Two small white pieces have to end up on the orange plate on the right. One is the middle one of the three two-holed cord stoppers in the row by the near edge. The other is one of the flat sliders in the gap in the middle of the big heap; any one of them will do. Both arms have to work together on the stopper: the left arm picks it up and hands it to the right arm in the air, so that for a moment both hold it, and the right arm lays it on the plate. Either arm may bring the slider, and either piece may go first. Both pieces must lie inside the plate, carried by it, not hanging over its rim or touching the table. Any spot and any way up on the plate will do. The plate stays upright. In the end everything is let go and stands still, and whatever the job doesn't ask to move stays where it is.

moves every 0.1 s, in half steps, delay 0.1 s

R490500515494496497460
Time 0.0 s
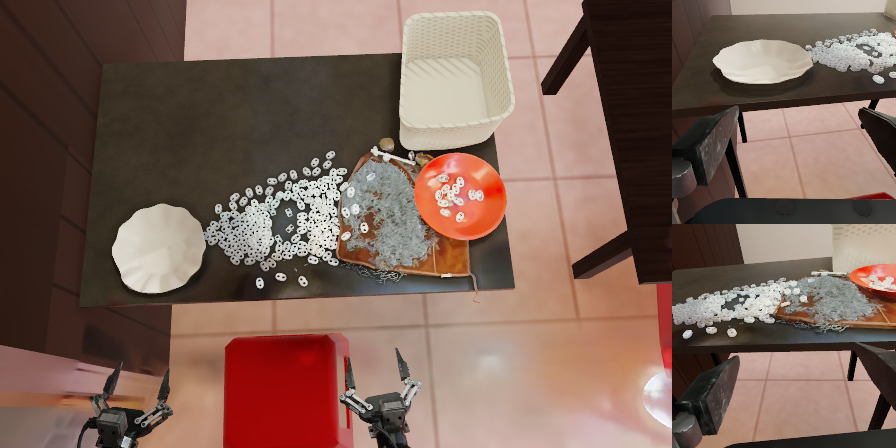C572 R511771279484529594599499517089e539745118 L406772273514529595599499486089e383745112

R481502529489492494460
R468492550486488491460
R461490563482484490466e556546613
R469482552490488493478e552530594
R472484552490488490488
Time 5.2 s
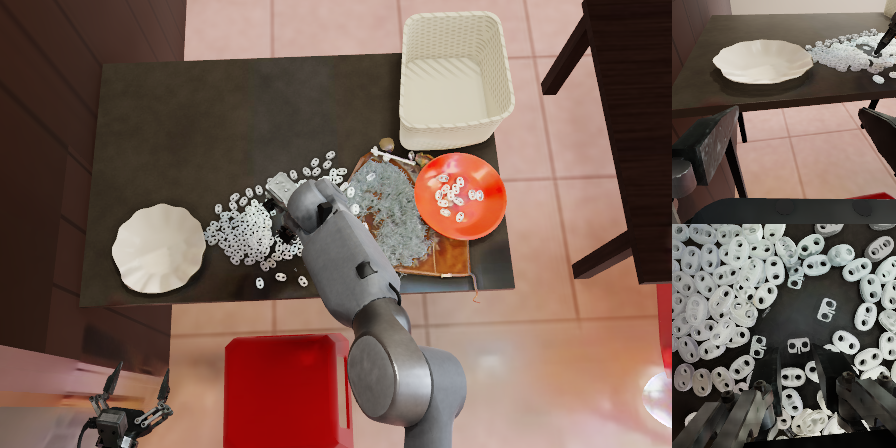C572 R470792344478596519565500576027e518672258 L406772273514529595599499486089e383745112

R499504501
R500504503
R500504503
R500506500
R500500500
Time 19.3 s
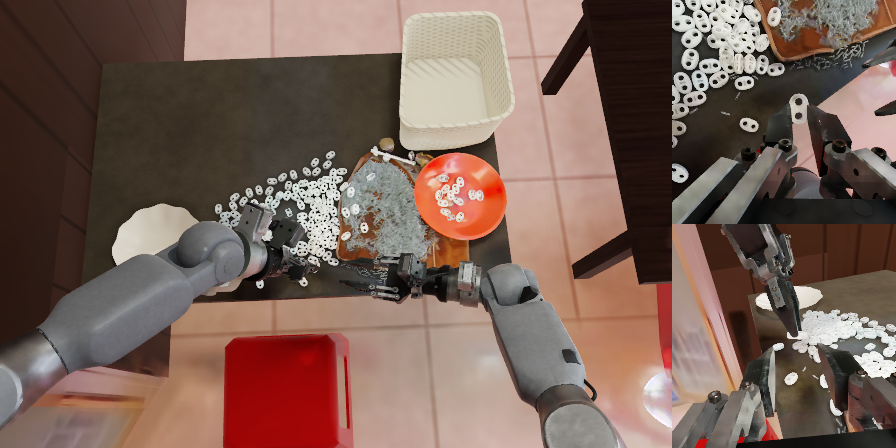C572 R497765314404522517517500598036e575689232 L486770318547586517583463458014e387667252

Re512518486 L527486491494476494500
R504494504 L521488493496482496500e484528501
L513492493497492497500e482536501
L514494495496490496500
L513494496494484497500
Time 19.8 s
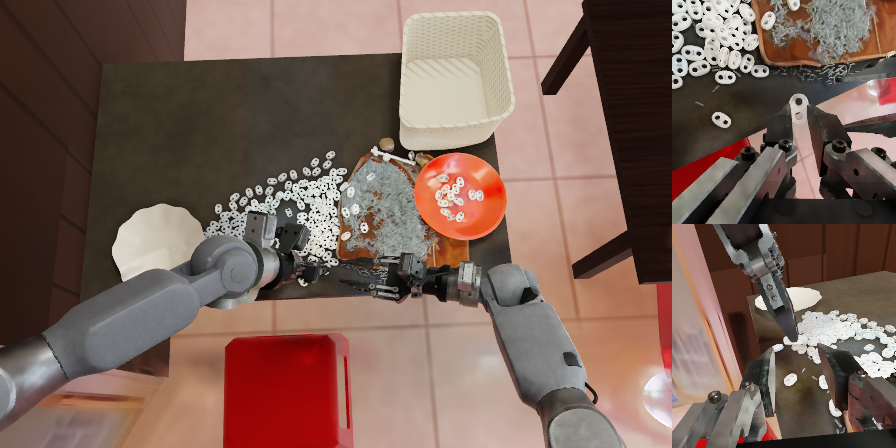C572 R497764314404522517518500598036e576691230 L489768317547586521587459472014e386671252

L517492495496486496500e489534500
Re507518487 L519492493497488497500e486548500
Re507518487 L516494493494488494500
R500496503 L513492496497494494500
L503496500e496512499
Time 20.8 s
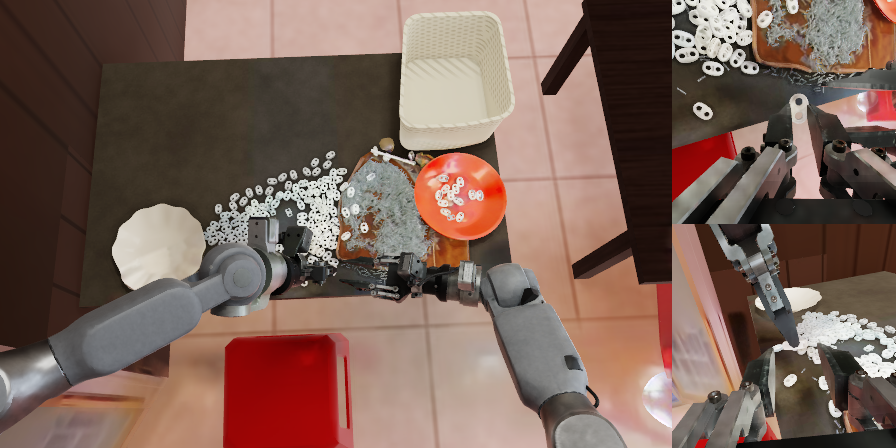C572 R497764314404522517518500598036e577693229 L493767316547585523588456484014e383678252

hold
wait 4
R491504503
R483508503
R477510502
R476508501497500500500
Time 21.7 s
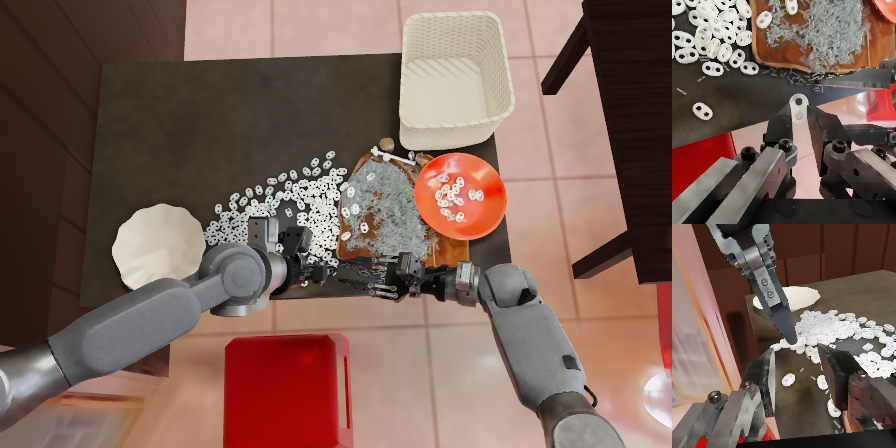C572 R496765315404522518518500598036e576694229 L493767316547585523588456484014e383678252

R479508501e499514499
R480508500e499516496
R487500504
R489502503
R486504503
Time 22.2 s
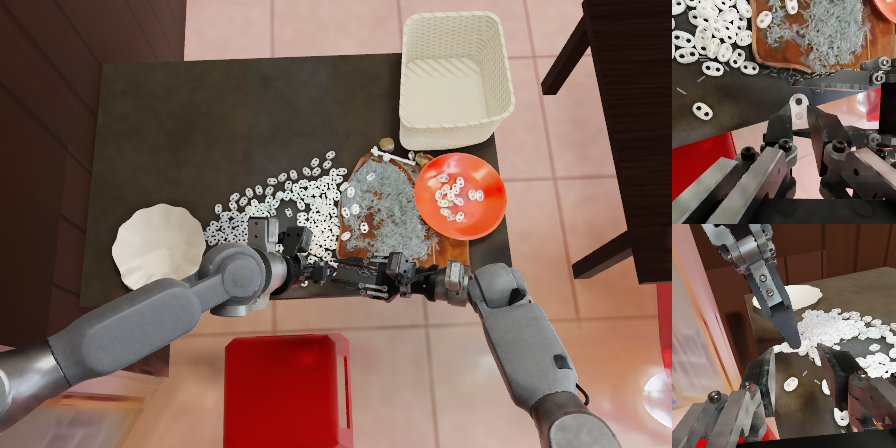C572 R493767315404523518519501598036e576696229 L493767316547585523588456484014e383678252

R484504501
R492502500500500500480
R494500500500500500480e503508494
R496500499500500500486e503508494
R500498500500500500495
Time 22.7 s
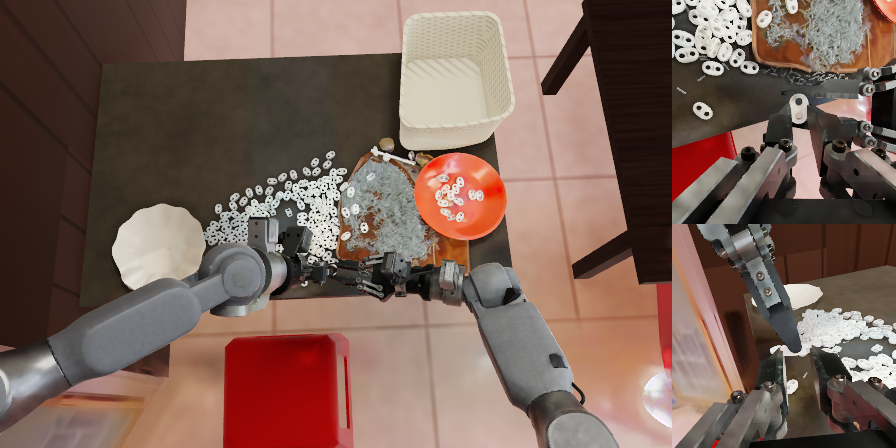C572 R491768316404523518519501598021e575697229 L493767316547585523588456484014e383678252

hold
hold
R497498500500500500506
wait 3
L500500500500500500514
L500500500500500500511
L500500500500500500508
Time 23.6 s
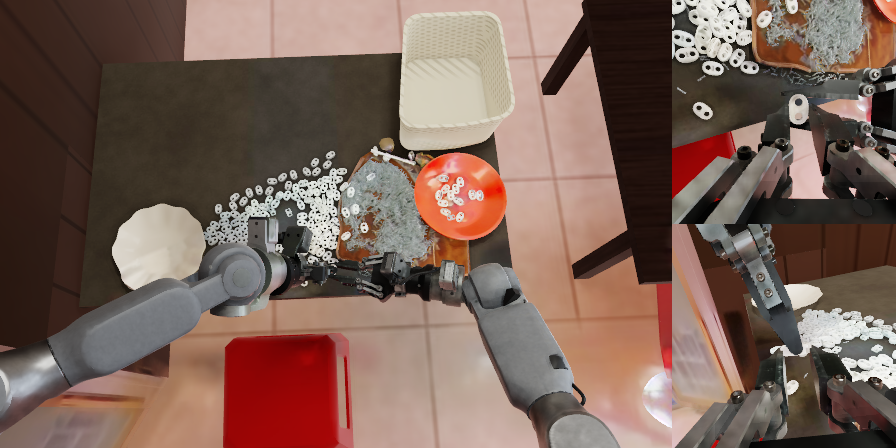C572 R490767316404523518519501598021e576697229 L493767316547585523588456484023e383678252

hold
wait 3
L494490497
L489478494
R520498498 L480462491e469510491
R538494496 L479454487e463516488
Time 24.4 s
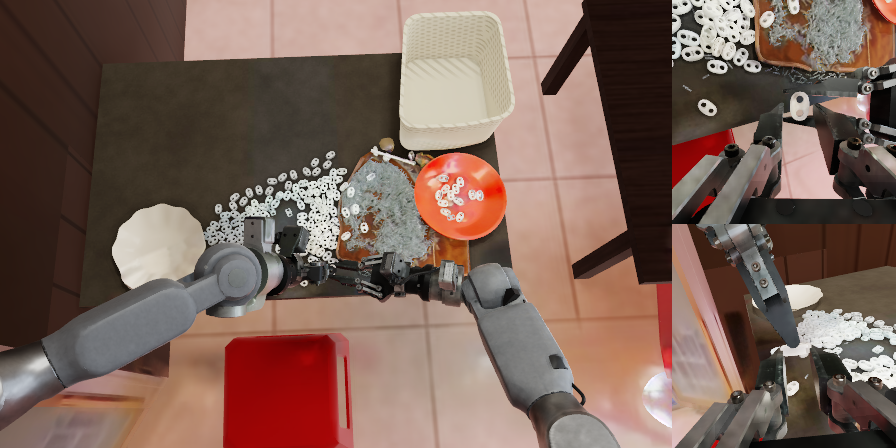C572 R490767315404523518519501598021e576697228 L490764315546585524588456484024e381677251

R562494507496512493500 L486458486
R573496513492522489500e545480451 L489464486
R549492505495514491500e535488458 L492476491
R545492515494514494500 L494484497e489520497
R552500525492520491500 L494488494e492528497
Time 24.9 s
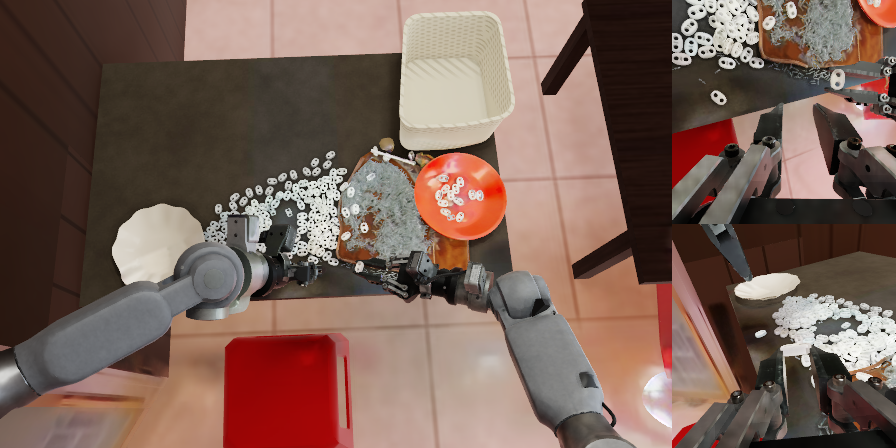C572 R504767317409530527529504595021e583693221 L486756313547585524588456484024e375678249

R562500527492520489500 L499488493
R560502528492520489500 L499492496
R560504534493522487500
R556506529493520487500
R556504529492518489500 Le500520500
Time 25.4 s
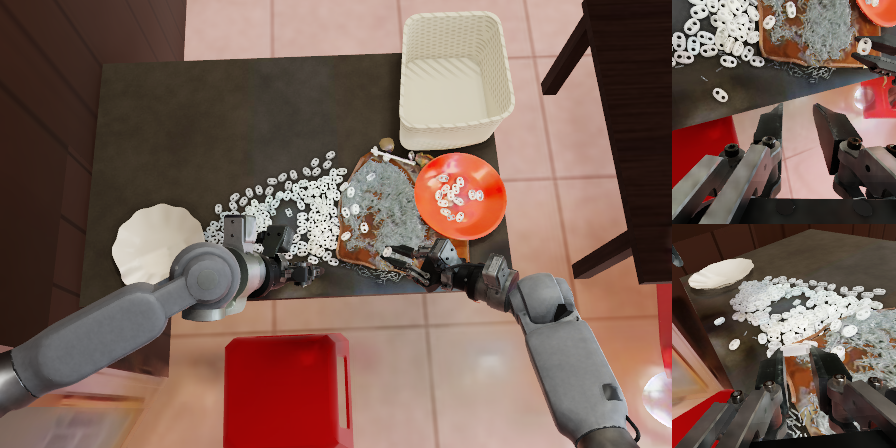C572 R519768326419542541548507588021e586690217 L486755312547585524588456484024e373681248

R559504532492520489500 Le500522500
R560504534492520489500e509498486
R562504532492520489500e507500487
R563504537492522489500
R560504531492520489500
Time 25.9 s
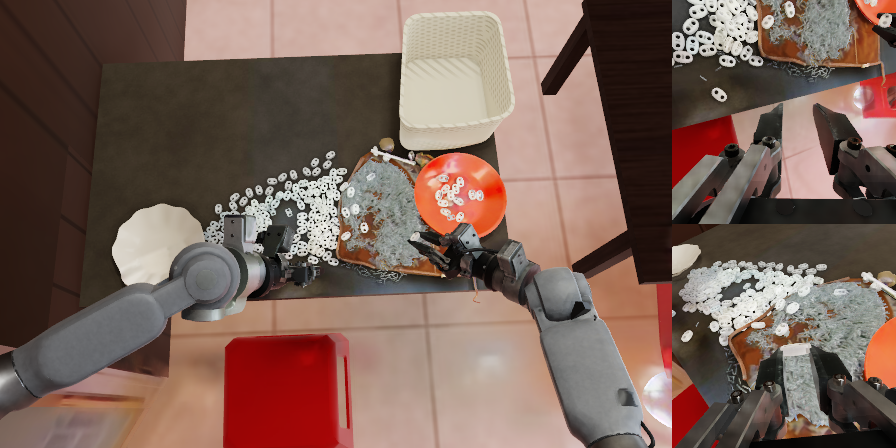C572 R534770334432554550563508577021e588688214 L486754312547585523588455484024e373683248

R560500534493520487500
R566504537493522487500 Le503518500
R560504534492520489500 Le503520500
R557508534492520489500
R556508538492522489500
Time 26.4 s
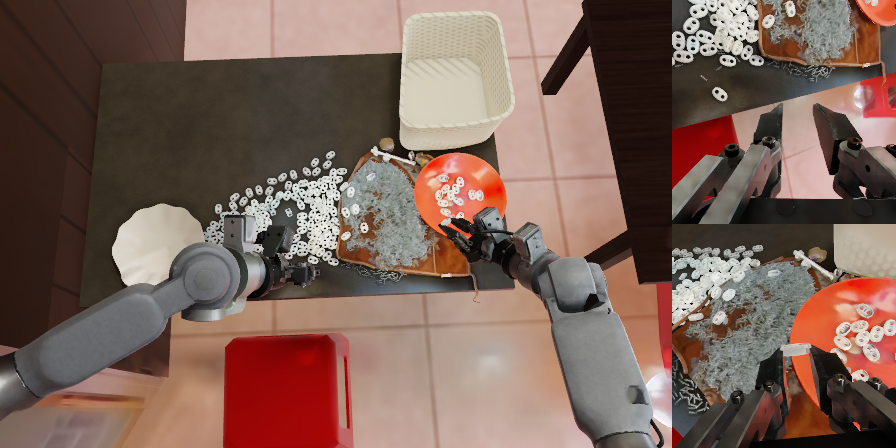C572 R551772343451565558579505561021e587686216 L486755312547585523588456484024e373685248

R552510534492520489500
R546524533492518489500e484516521
R545538535492518489500e480524528
R538544530495516491500
R524544522496508496500
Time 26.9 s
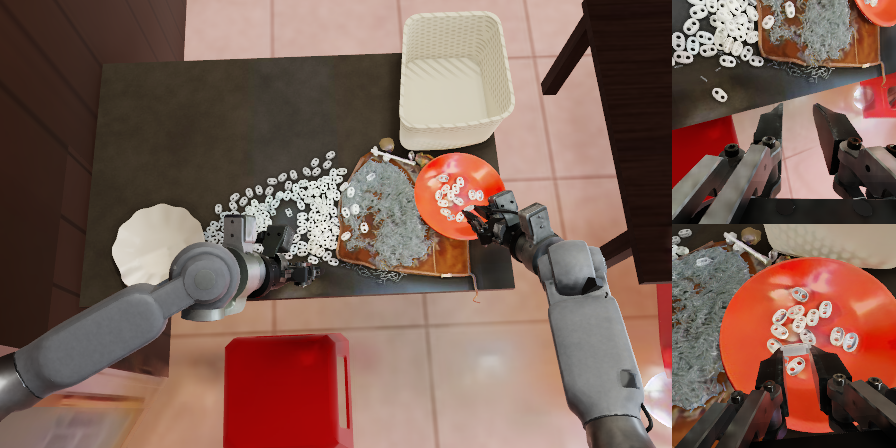C572 R564778351468573560588500547021e583689221 L486754312547585523588456484024e373686248

R514542514
R510536510
R510532507 Le503512500
R506526506 Le503514500
R503522503
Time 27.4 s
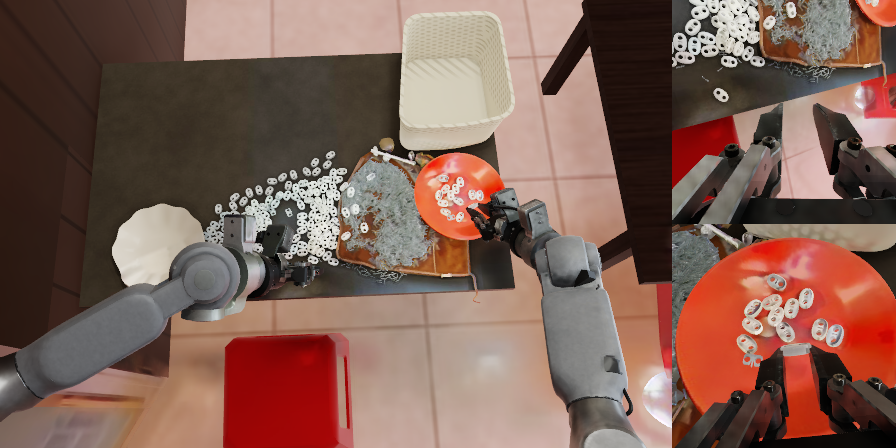C572 R567785354469574560589501546021e579693226 L486754312547585523588456484024e373687248

R501520501
R501520501
R500520503
R500520503
R500516500
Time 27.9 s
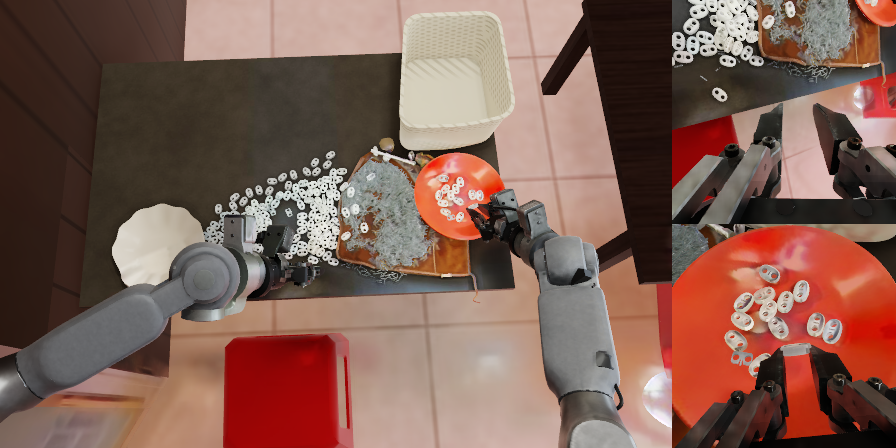C572 R568789355469574560589501546021e577695228 L486754312547585523588456484024e373687248

R500510500
R499504499
R497504500
R496504499
R496504499
R496502499
R497502500
hold
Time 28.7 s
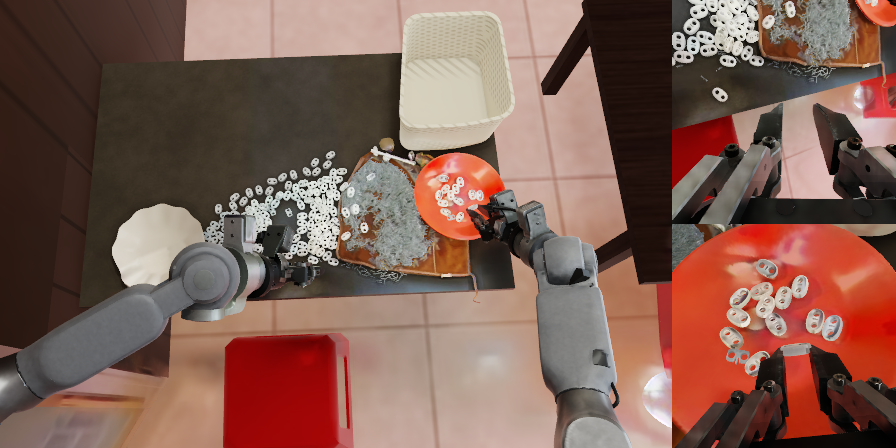C572 R568791355469574560589501546021e576696229 L486754312547585523588456484024e373687248

hold
hold
hold
R501500499500502500514
R501500499500500500509
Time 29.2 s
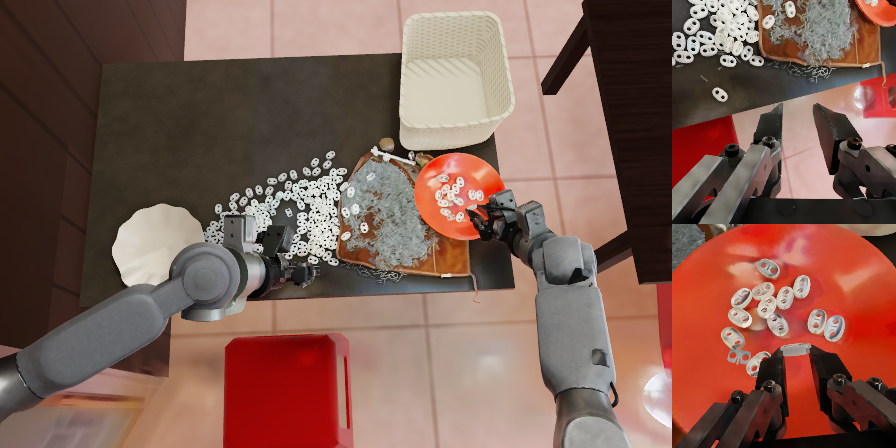C572 R568791356469574560589500545023e576696229 L486754312547585523588456484024e373687248

R500500497500500500506
R506500500
hold
hold
R503488497
